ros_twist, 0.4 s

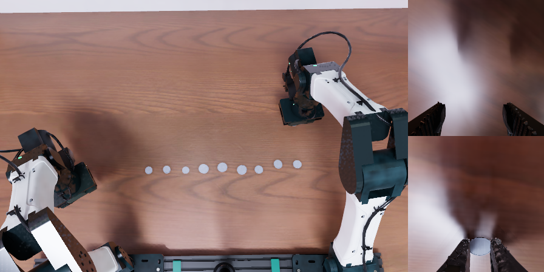R 387 -192 13, -1 0 -100, 15 -99 0, 18. L 185 363 56, -1 -1 -100, 52 -85 0, 38. Camera 30 25 906, 33 4 -94, 0 -100 -4

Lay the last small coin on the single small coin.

right_twist: {linear: {x: -0.063, y: 0.146, z: 0.094}, angular: {x: 0.01, y: -0.01, z: 0.38}}
right_gripper: {position: 0.003}
left_twist: {linear: {x: 0.000, y: 0.000, z: 0.000}, angular: {x: 0.00, y: 0.00, z: 0.00}}
left_gripper: {position: 0.039}
